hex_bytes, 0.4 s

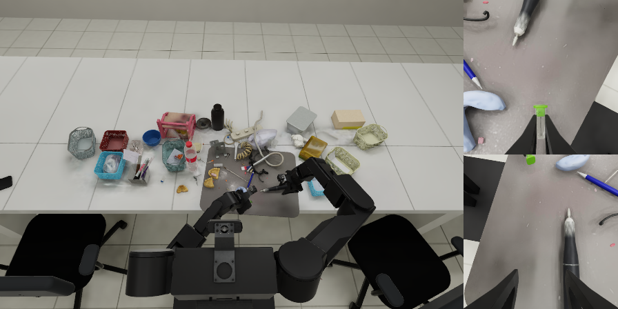R 280 1129 585, -50 86 -9, -19 0 98, 45. L 112 1171 529, 53 79 31, 49 0 -87, 8. Camera 1212, 2 82 57, 100 -3 0

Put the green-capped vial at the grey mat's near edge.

8008008008008008008AE7F388E8D47C981283CFFF
